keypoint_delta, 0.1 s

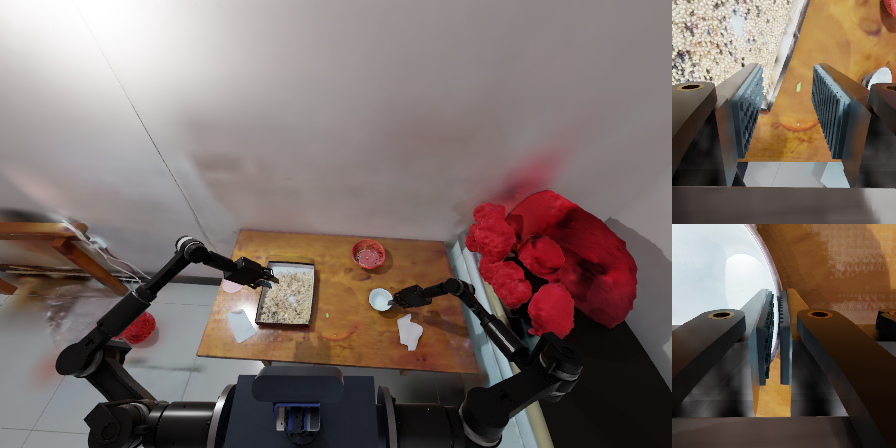R 281 1225 538, -49 85 17, 80 52 -30, 4. L -239 998 522, 49 86 17, 81 -52 29, 29. Camera 1266, 1 77 64, 100 -2 0

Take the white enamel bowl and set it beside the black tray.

R500500500482488507518511495 L501502499505497500498501497
